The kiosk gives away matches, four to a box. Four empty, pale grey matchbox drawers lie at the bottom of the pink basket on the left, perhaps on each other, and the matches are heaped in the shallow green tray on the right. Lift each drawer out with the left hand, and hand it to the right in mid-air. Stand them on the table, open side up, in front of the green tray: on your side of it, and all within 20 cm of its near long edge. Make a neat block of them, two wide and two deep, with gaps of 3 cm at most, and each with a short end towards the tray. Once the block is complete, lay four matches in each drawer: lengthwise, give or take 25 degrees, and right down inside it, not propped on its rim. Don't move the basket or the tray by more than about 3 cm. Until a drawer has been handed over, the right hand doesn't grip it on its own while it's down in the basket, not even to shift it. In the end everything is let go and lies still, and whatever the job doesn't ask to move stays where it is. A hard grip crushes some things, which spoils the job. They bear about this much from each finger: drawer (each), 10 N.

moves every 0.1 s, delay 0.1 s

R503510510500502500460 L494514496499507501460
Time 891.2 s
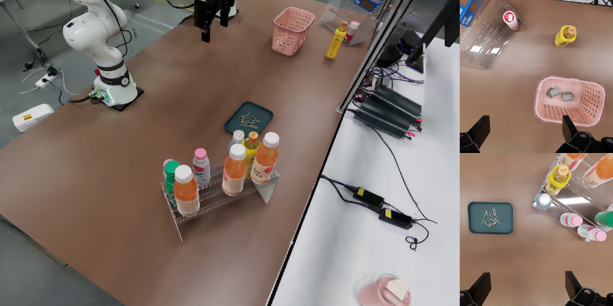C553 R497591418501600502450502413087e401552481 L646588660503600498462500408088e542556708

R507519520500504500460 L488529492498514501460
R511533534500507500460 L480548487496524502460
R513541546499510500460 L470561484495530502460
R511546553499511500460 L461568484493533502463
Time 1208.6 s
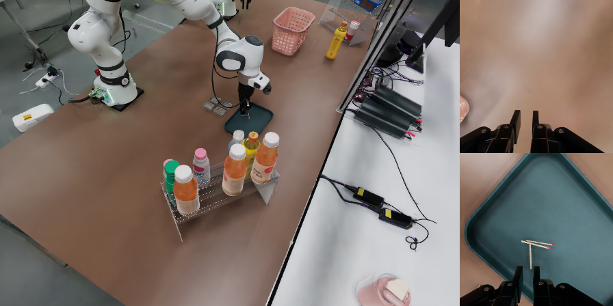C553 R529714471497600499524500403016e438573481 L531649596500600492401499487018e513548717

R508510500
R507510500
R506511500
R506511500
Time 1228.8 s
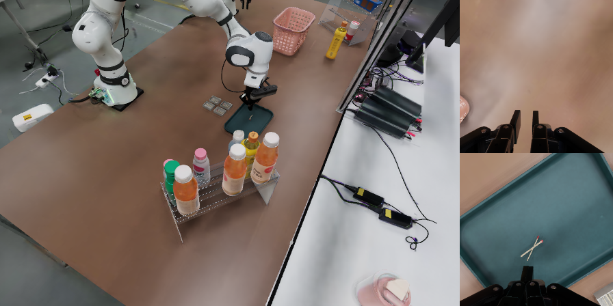C553 R539711475499600499410499457000e442577489 L531649596500600492401499487018e513548717

R497495502
R496496502
R495497502
R495492502
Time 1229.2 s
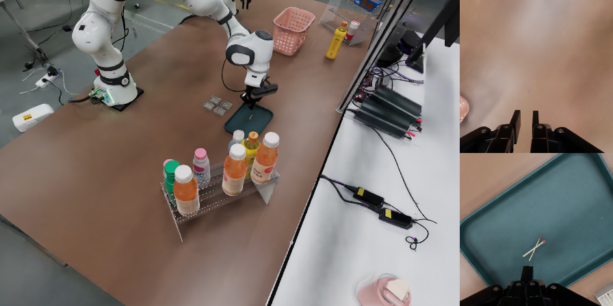C553 R539709475500600499410500457000e442576489 L531649596500600492401499487018e513548717

R496487502501500500500
R490480503
R484476505501499498500
R478480506
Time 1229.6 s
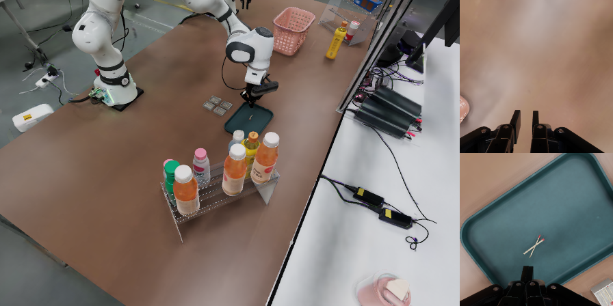C553 R539706475501600499410500457000e440574489 L531649596500600492401499487018e513548717

R474486507
R480493506
R487499504
R495502502
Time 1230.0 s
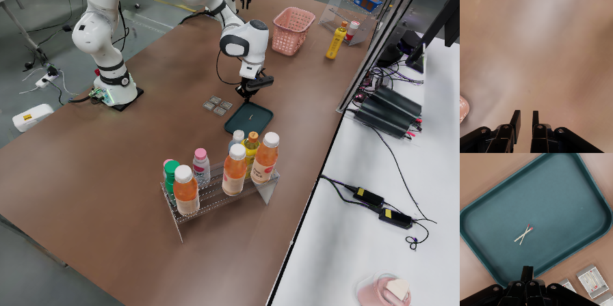C553 R533701476500600500410500457000e434569489 L531649596500600492401499487018e513548717

R499503501
R502503501
R502502501
R502501501
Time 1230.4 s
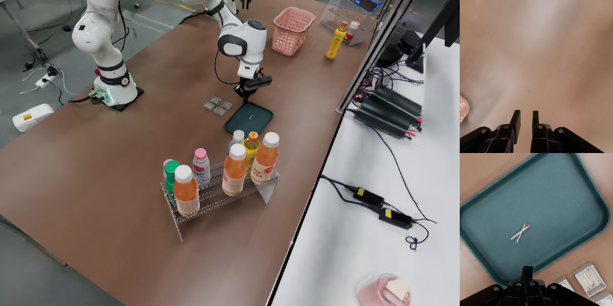C553 R532701477501600500410501457000e434568489 L531649596500600492401499487018e513548717

hold
hold
hold
hold
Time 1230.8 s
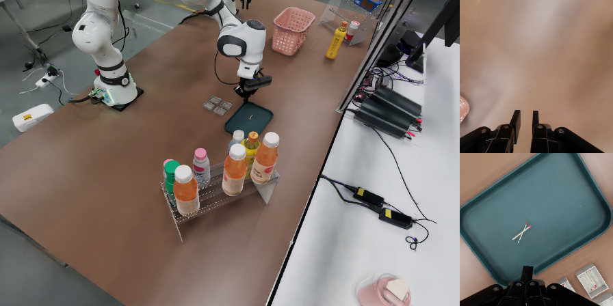C553 R532701477502600500410501456000e434568489 L531649596500600492401499487018e513548717

R505502500501510500514
R510503500501520501510
R517505499501533501510
R523507499501542501500
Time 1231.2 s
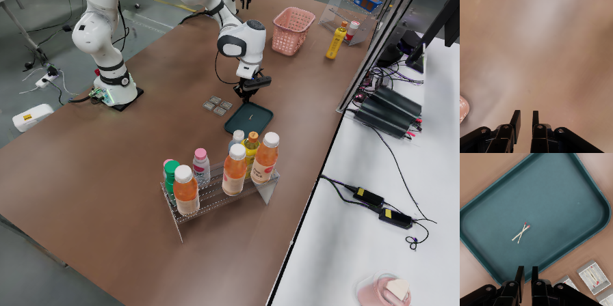C553 R533701477502600500406502465011e434568490 L531649596500600492401499487018e513548717

R528511499501547502500
R531514499501548502500
R532517498501547503500
R532518498500545503500
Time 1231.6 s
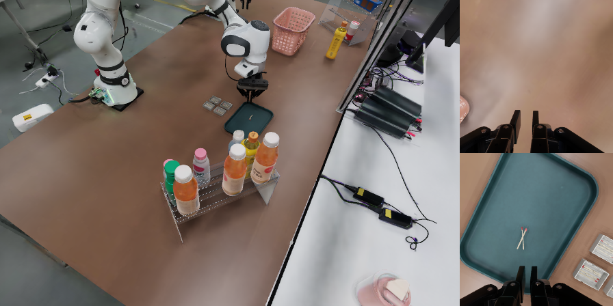C553 R537701476503600500401503510010e437571492 L531649596500600492401499487018e513548717

R527525498500535503500
R523531499500526502500
R516533499500516502500
R513532498500510502500
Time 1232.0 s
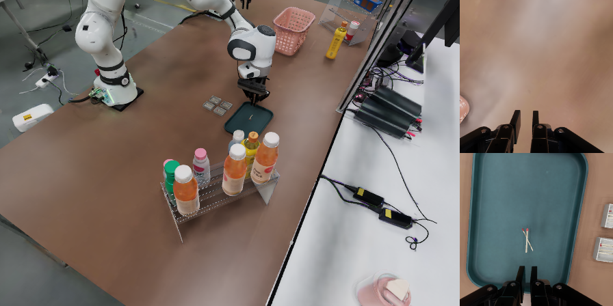C553 R542706476502600500409502541010e442576494 L531649596500600492401499487018e513548717

R512526498500507501500
R512521498500505501500
R512515499500505500500
R512511499500504500500
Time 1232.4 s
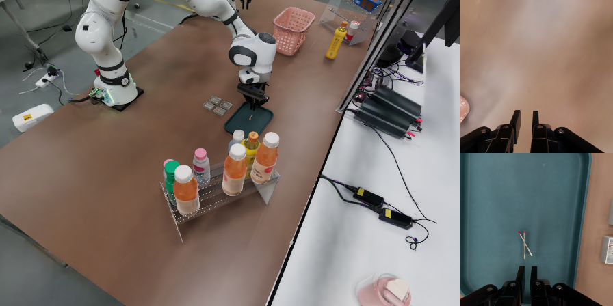C553 R542712476500600500410500544010e445580494 L531649596500600492401499487018e513548717

R511508499500504500500
R510508499500504500500
R510508499500504500500
R510508499500504500500
R509508498499503500500
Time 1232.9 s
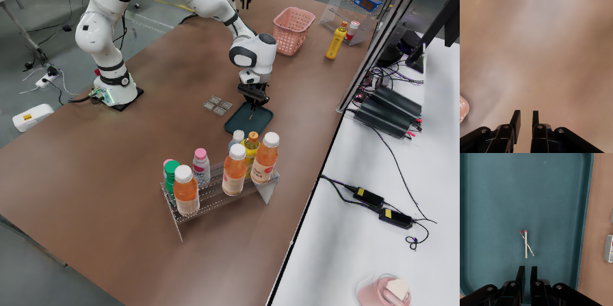C553 R543713476501600500411501546010e446581494 L531649596500600492401499487018e513548717

R506507499
R503504500
hold
hold
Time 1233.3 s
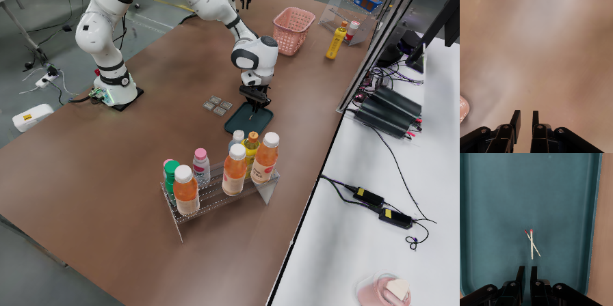C553 R546715476501600499412501548010e447583494 L531649596500600492401499487018e513548717

R498497500
R497497499
R497498500
R497498500
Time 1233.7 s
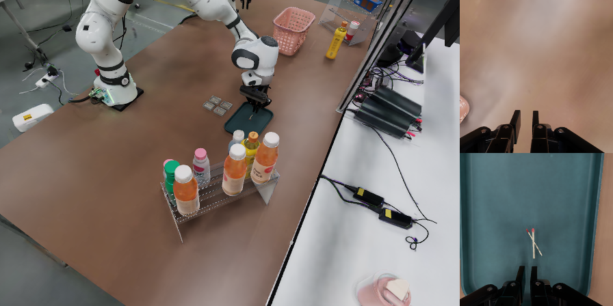C553 R546715475501600499412502548010e448583495 L531649596500600492401499487018e513548717

R497498501
R497498501
R497498501
R498498501
R498497501
R498497501
R498498501
R498498501
R498499500
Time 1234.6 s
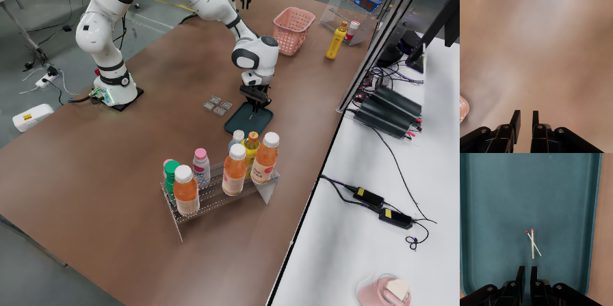C553 R546715476501600499412501548010e448583495 L531649596500600492401499487018e513548717

R498500500
R498500500
R498501500
R497503500
R497505500
R498506500
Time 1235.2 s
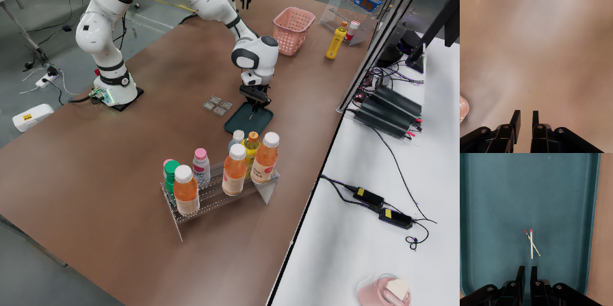C553 R545715476500600499412501548010e447583494 L531649596500600492401499487018e513548717

R500507500
R502507500
R503507500
R504507500
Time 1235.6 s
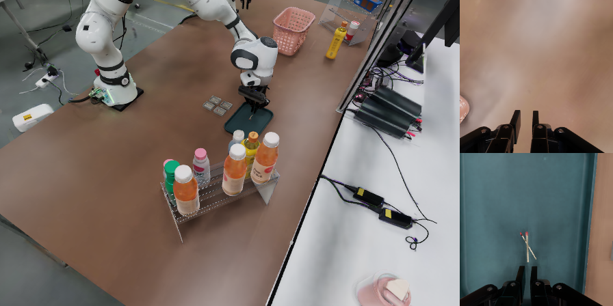C553 R544716476499600499412500548010e447583495 L531649596500600492401499487018e513548717

R505507500
R505507500
R506508500
R506508500
R506509500
R507509500
R507509500
R507509500
R508509499
R508509499
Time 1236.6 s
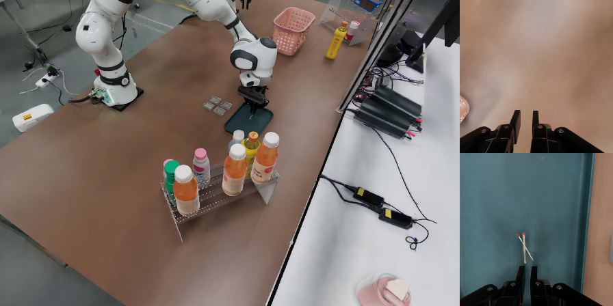C553 R543717476499600500412499548010e447583495 L531649596500600492401499487018e513548717

R507508499
R505507499
R504505499
R504502499
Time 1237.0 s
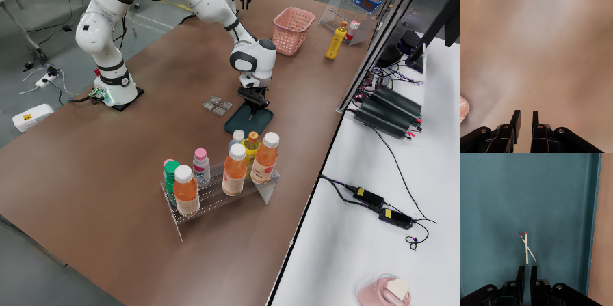C553 R544719476501600499412501548010e448584495 L531649596500600492401499487018e513548717

R504500499
R501498498
R498497496
R497497496
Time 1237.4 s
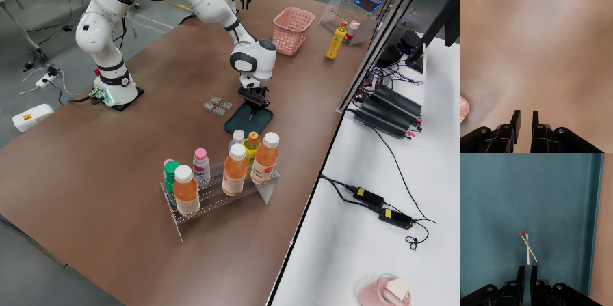C553 R544719476501600499412501548010e448584495 L531649596500600492401499487018e513548717

R496497496
R496497496
R496497495
R495497495
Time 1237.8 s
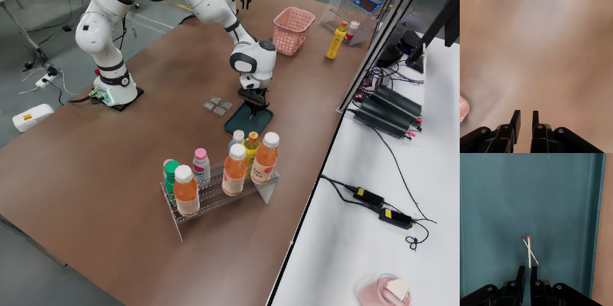C553 R544719474501600499412501548010e448584494 L531649596500600492401499487018e513548717

R495497495
R494497494
R495497496
R495497498
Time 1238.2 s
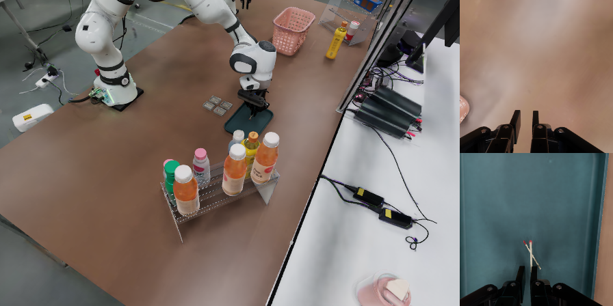C553 R544719473501600499412501548010e448584493 L531649596500600492401499487018e513548717

R495497499
R495497500
R495497500
R495497500
R495497500
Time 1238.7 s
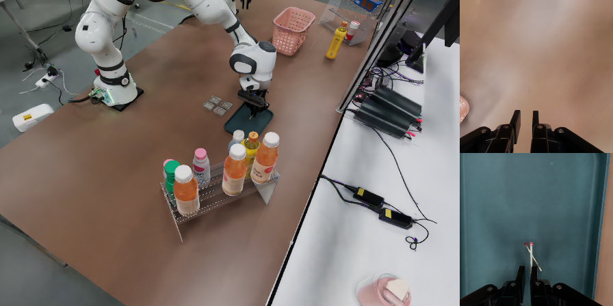C553 R544719473501600499412501548010e448584493 L531649596500600492401499487018e513548717

R495497500
R495497500
R495497500
R496497500
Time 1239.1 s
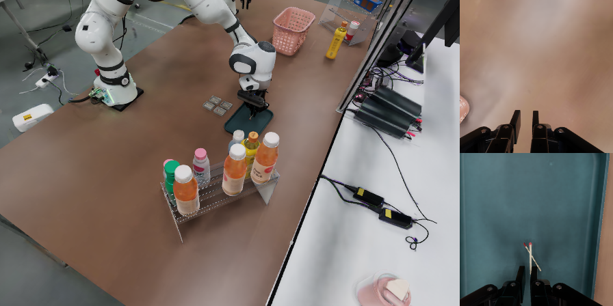C553 R543719473501600499412501548010e448584493 L531649596500600492401499487018e513548717

R498497500
R500498500
hold
hold
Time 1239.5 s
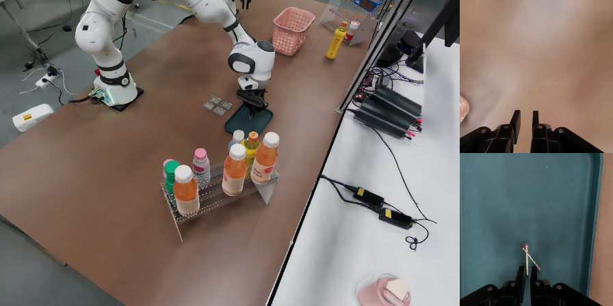C553 R542718473501600500412501548010e447583493 L531649596500600492401499487018e513548717

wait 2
R501502500
R501503500
R501504500
R501505500
R501505500
R501505500
R502505500
R502504500
R502504500
R502504500
R502504500
R502504500
R502503500
R502502500
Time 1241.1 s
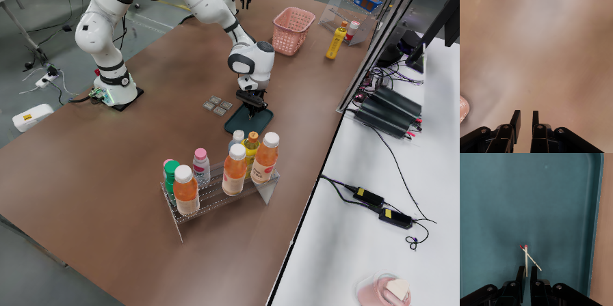C553 R542719472501600499412501548010e448583493 L531649596500600492401499487018e513548717

R502502500
R502502500
R502502500
R502502500
R502502500
R502502500
R502502500
R502502500
R501502500
R500502500
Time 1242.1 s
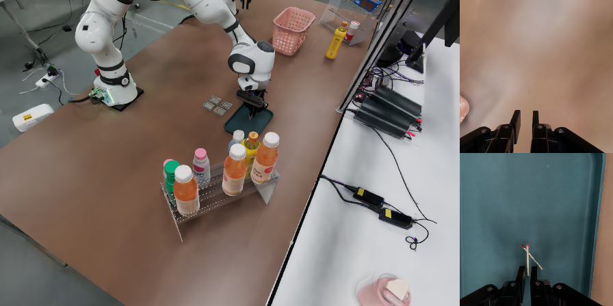C553 R543719472501600499412501548010e448584493 L531649596500600492401499487018e513548717

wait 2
R500502500500499501490
R500502500500499501490
R500502500500500501490
R498502501
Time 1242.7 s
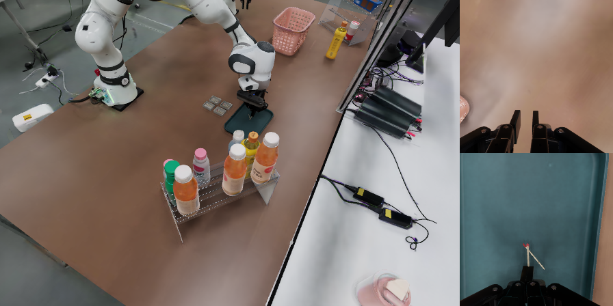C553 R543719472501600499412502547001e448584493 L531649596500600492401499487018e513548717

R497502501
R497502501
R497502500
R497502501
R497502501
R497502501
R497500501
R497499501
R497491500
R497484500
R496467501501498501499
R494451501501495501499
R486447503500483502499
R476447503500471502499
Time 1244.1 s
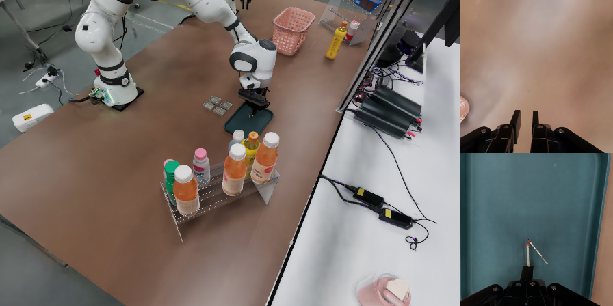C553 R545715473502600500410502544001e447582493 L531649596500600492401499487018e513548717

R468459503499463502499
R461471503498459502499
R459480503498461502499
R461483503498464501499
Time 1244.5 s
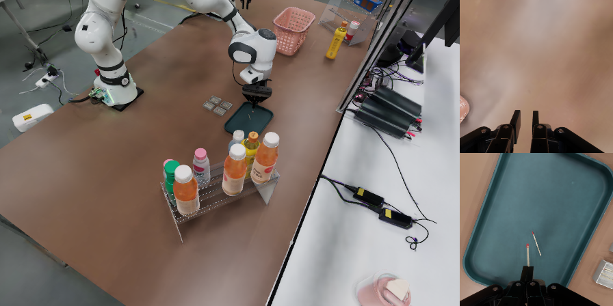C553 R541707475501600501400501509001e442577492 L531649596500600492401499487018e513548717

R467483501498471500499
R471483500498477499499
R477483498498485499499
R481483497498491500499
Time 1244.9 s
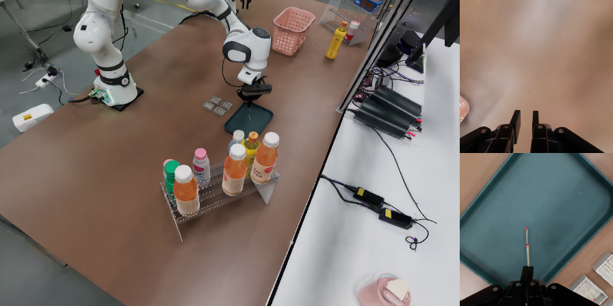C553 R536707477500600502402501480001e439573491 L531649596500600492401499487018e513548717

R484483497498495500499
R486483496498497500499
R486484496497498500499
R486484496497499500499
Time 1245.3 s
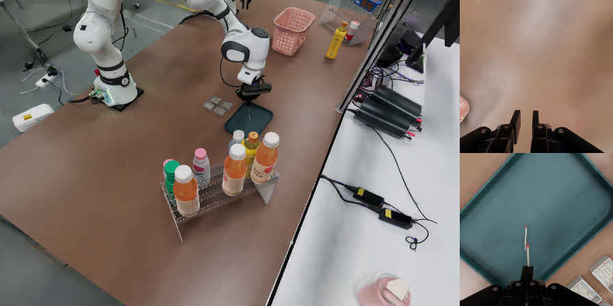C553 R535707477500600502403501475001e438572491 L531649596500600492401499487018e513548717

R487484497
R490486499
R494490500
R497495500
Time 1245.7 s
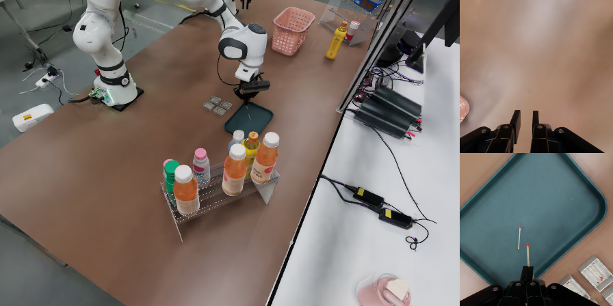C553 R532703476500600500404500473001e435570490 L531649596500600492401499487018e513548717

hold
R502503500
R503504500
R504503500
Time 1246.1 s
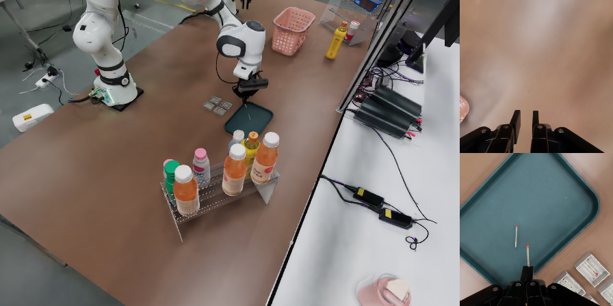C553 R531702476500600500403500475001e433568490 L531649596500600492401499487018e513548717

R504503500
R504503500
R504503499
R504503499
R504503499
R504503499
R504502499
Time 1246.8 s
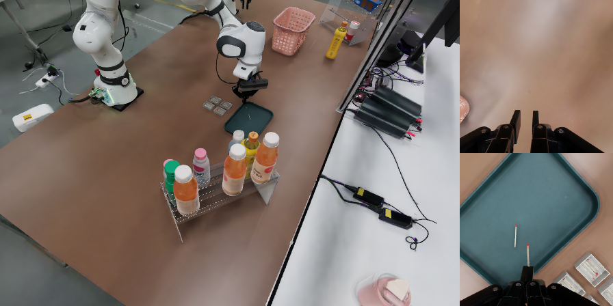C553 R530702476500600500403500475001e434568490 L531649596500600492401499487018e513548717

R504501500
R503500500
hold
hold
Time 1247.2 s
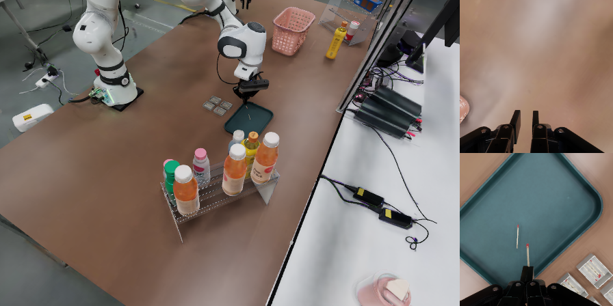C553 R532703476500600500403500475001e434569490 L531649596500600492401499487018e513548717

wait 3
R483500503501493501499
R467501506502486502499
R445501511503477503499
R428498514504471503499
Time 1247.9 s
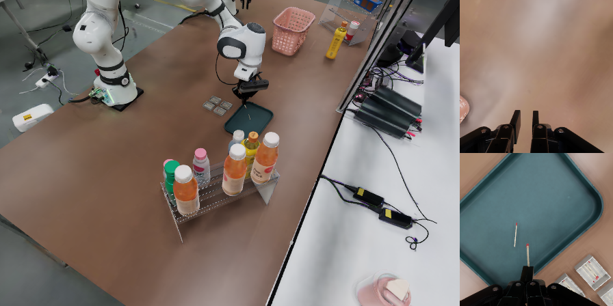C553 R529705477499600500405499468001e434568490 L531649596500600492401499487018e513548717

R416493515505467503499
R410489515506466503499
R409487514506466502499
R411488514506467501499
